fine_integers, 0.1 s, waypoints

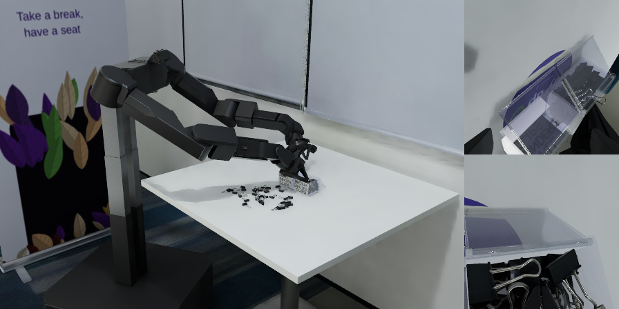R 652 100 53, 65 35 -67, 71 -59 38, 1. L 598 263 58, 40 -72 -56, 62 -24 75, 60. Camera 987 -1670 802, -32 88 -34, 94 34 0
65155,10007,5265,24869,14067,12607,114,59831,26340,5787,19313,9843,419,6027

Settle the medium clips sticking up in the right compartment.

65231,10112,5524,24709,14165,12901,183,59835,26394,5791,19288,9849,413,6052
